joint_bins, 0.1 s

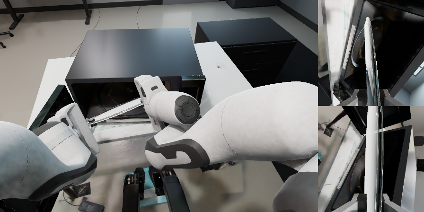R joints 16 -6 5 -151 -11 198 -38, 508 -31 333, 72 33 -61, 55 27 79, 8. L joints 31 -12 -36 -152 -132 138 67, 496 170 268, 78 -51 -37, 55 28 79, 8. Camera 11 -8 854, 67 -10 -74, -15 -99 0

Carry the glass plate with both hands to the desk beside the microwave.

133 118 127 125 132 117 133 0 125 118 132 125 147 128 110 0
